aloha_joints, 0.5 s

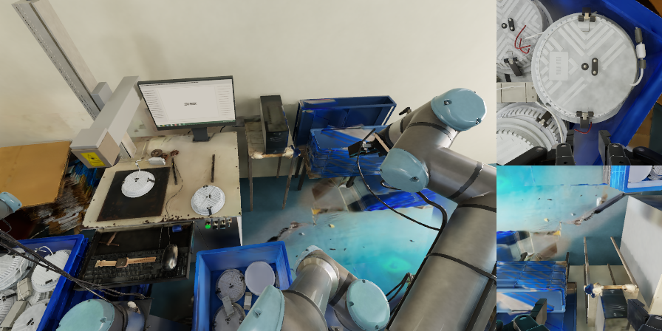R joints 44 -127 111 -94 -70 -42, 370 -448 431, 48 0 -88, 1 100 0, 87. L joints 140 -58 97 -129 -90 105, 302 951 22, 0 -1 -100, 82 57 -1, 30. Camera -69 -67 928, 65 -2 -76, -5 -100 -2
[2.445, -1.008, 1.695, -2.250, -1.571, 1.837, 0.35, 0.766, -2.221, 1.931, -1.647, -1.225, -0.728, 1.00]

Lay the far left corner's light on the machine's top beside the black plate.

[2.446, -0.996, 1.694, -2.262, -1.571, 1.840, 0.34, 0.766, -2.221, 1.931, -1.647, -1.225, -0.728, 1.00]
